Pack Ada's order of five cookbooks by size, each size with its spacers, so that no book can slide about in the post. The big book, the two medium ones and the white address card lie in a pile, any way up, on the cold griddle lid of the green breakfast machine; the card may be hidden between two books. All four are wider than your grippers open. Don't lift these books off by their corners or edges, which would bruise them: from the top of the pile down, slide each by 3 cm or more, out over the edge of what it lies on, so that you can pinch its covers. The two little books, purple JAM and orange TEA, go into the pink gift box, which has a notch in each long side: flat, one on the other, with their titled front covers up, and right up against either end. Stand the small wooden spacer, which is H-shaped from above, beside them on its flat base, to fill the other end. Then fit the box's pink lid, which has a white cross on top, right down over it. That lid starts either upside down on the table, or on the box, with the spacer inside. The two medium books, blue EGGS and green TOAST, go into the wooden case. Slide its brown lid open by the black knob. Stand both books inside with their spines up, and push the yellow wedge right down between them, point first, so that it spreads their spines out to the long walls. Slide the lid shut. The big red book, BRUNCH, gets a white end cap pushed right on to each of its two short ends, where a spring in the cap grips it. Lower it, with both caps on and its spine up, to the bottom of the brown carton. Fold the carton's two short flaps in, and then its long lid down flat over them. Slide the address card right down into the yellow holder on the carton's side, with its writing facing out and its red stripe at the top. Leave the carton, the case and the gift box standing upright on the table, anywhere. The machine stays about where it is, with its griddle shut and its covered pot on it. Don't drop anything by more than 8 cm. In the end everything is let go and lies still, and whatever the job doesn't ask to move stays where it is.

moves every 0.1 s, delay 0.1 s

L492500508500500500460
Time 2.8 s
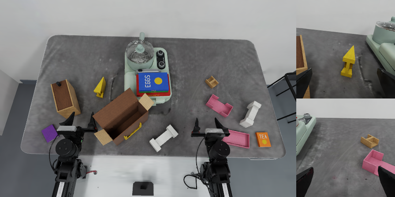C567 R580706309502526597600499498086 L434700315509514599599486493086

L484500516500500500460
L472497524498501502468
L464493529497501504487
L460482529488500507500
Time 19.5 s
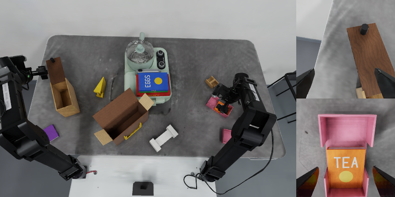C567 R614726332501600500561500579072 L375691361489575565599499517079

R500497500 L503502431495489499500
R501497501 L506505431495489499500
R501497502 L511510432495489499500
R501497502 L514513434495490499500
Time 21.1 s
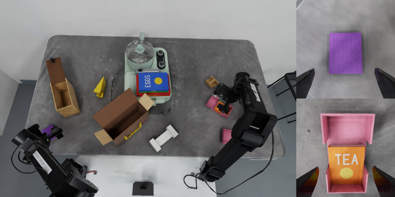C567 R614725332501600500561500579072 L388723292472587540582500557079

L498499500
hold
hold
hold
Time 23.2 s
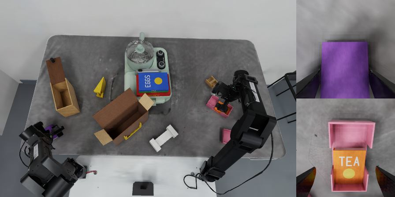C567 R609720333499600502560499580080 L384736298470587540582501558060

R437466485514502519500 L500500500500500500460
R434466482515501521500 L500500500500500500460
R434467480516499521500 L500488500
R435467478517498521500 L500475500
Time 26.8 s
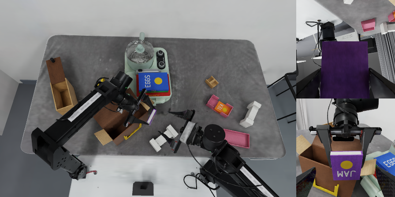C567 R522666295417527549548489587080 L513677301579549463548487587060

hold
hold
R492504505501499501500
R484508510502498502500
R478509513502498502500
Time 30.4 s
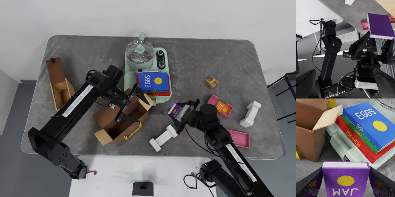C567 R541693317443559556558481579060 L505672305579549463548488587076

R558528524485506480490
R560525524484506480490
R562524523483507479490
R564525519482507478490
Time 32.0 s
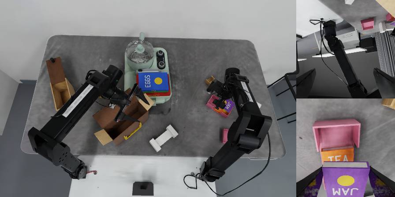C567 R611720337520598504562484576060 L505672305579549463548488587076

R500504495
R500503495
R499503497
R499502498
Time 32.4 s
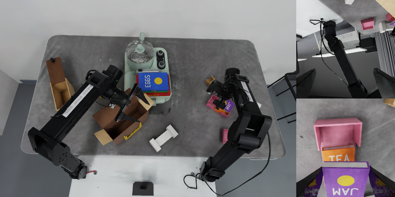C567 R612720336520598503563485577060 L505672305579549463548488587076

R500501499
R500501499
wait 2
R500506499501499501490
R501511499
R501512500
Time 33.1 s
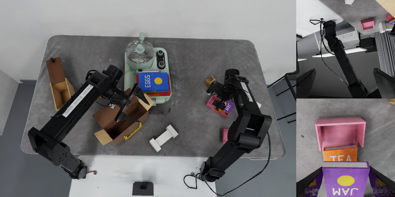C567 R612722335519598502562486577060 L505672305579549463548488587076

R500510502502499502490
R500507500
R500502498
R500500498
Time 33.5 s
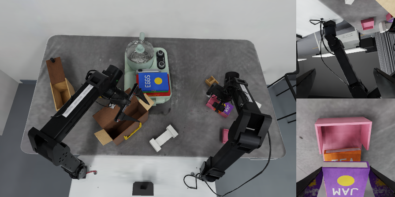C567 R612726334518598502562487577060 L505672305579549463548488587076

R500499497
R500500498499500500490
R499502499496500500490
R499503500493499500490
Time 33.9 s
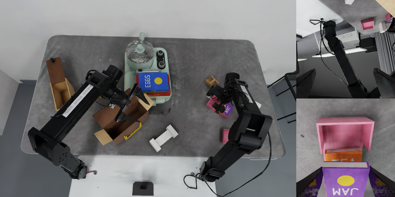C567 R612726333518598502562488578060 L505672305579549463548488587076

R499504499492499499490
R500503499493500499490
R500503499493500499490
R500503499493500499490
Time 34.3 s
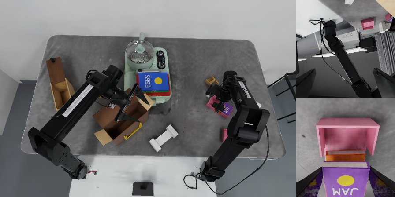C567 R612728333517598493561495579060 L505672305579549463548488587076

R500503499493499499490
R500507499495500499490
R500510500
R500507501
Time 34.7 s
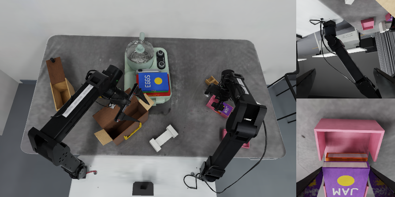C567 R612730333518597486560501580060 L505672305579549463548488587076

R500503501
hold
hold
R499501500500500500514
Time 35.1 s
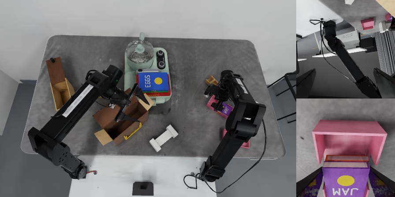C567 R612731333518597485560501580060 L505672305579549463548488587076

R499501500500500500514
R499490500500500500511
R499478499
R499462503500496500500
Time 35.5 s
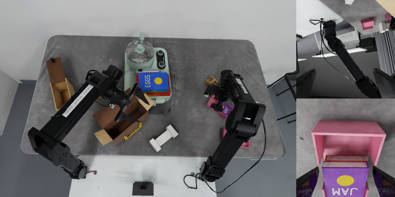C567 R612730333518597485560501580072 L505672305579549463548488587076

R498452507501491501500
R495459516501480501500
R493469522500472501500
R491480527499466501500
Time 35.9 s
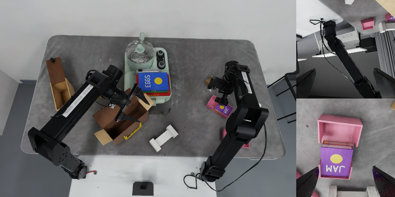C567 R612717338519598490552499585072 L505672305579549463548488587076

R491486529498463500500
R490491530499462500500
R489493531499462499500
R488497532499463498500
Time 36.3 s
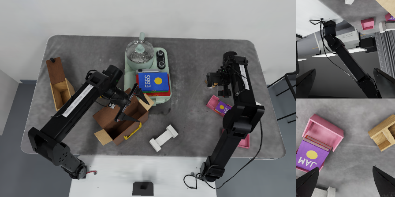C567 R609711351522598500505499600072 L505672305579549463548488587076

R487500533500462498500
R489505532500464497500
R491510532500466497500
R495518525500475497500
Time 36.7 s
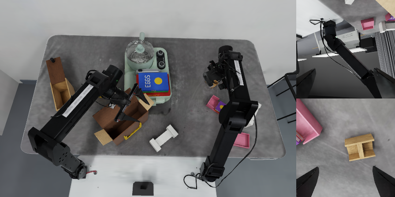C567 R606711363522597509466499594072 L505672305579549463548488587076

R498523519500483498500
R500515510500492499500
R499506503500496500500
hold
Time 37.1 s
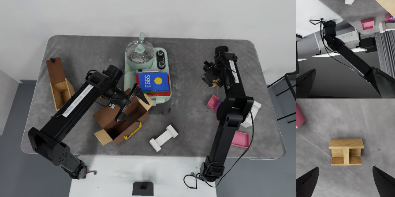C567 R605719370522597514445501584072 L505672305579549463548488587076

hold
R499498500
R499498499
R499498499
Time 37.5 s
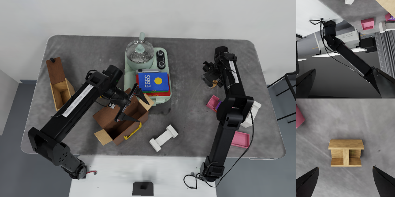C567 R605719370522597514444501583072 L505672305579549463548488587076

hold
hold
hold
hold
R503511502500500500460
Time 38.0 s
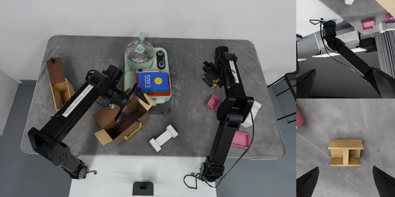C567 R605719370522597514444500583072 L505672305579549463548488587076

R505522504500500500460
R507530507500500500467
R508535508500500500486
R506529506500500500495
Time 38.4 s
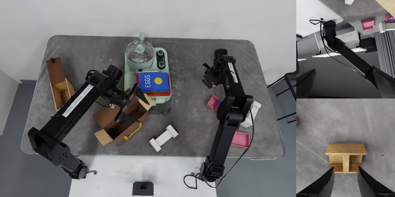C567 R607726371522597514444500583028 L505672305579549463548488587076

R505521505
R503511504
R502506502
R501504500
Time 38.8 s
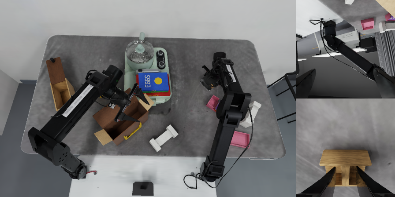C567 R608732373522597515444500583025 L505672305579549463548488587076

R501504500
R501504500
R501503500
R500502499
R500501500
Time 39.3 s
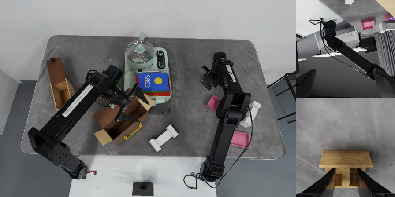C567 R608733373522597514444500583025 L505672305579549463548488587076

hold
hold
R500500500500500500476
R500500500500500500476
R500500500500500500489
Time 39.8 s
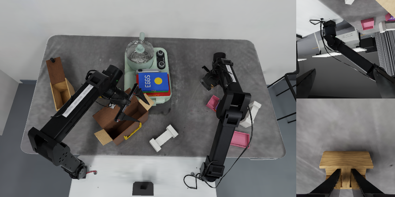C567 R608733372521597514444500583011 L505672305579549463548488587076

R500500500500500500492
R500500500500500500492
R500500500500500500492
R500488500
R500477500
R500465495500505500492
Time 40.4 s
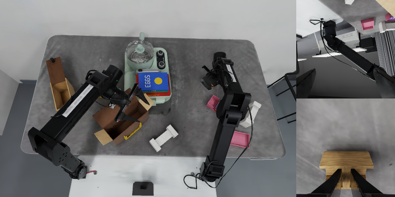C567 R608732373521597514444501583010 L505672305579549463548488587076

R499458490500509501492
R499461481500518501492
R499469475499525500492
R499479471499530499492
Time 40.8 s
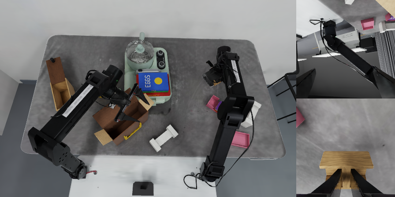C567 R608719369522597511456500590010 L505672305579549463548488587076

R498483469500533498492
R499486469501534497492
R499488470501534497492
R500491470502534496492
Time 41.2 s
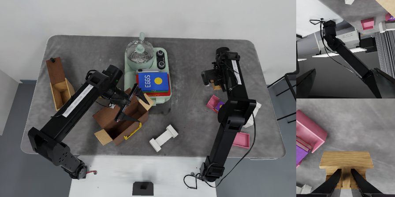C567 R606713358526596500494501600010 L505672305579549463548488587076

R500492470502534495492
R501495471503533493492
R501498471504533492492
R501504474504530492492
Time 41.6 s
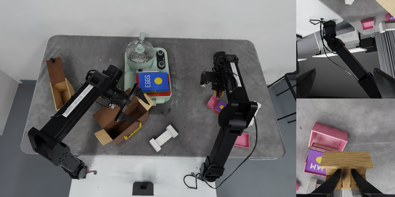C567 R606712347531595490534499594010 L505672305579549463548488587076

R501508478504527492492
R502515486504519494492
R502520494504512495492
R502511500504506497492
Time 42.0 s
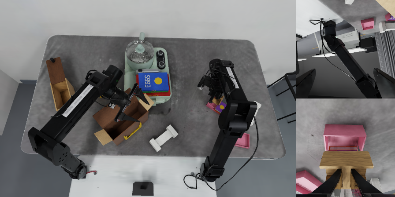C567 R605718339534592481559495581010 L505672305579549463548488587076

R502502502503502498492
R502498501
R501497500
R501496500
